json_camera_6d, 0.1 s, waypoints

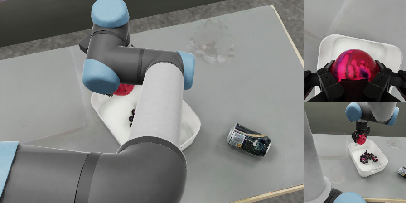R -88 -52 1053, 0 46 89, 65 -67 35, 74. Camera 1050, 0 -46 -89
{"arm": {"position": [-0.088, -0.052, 1.053], "rotation": [-0.759, -0.577, 0.301, 0.651, -0.673, 0.352], "gripper": 0.074}}

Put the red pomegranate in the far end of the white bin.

{"arm": {"position": [-0.087, -0.049, 1.058], "rotation": [-0.765, -0.569, 0.302, 0.644, -0.676, 0.359], "gripper": 0.034}}
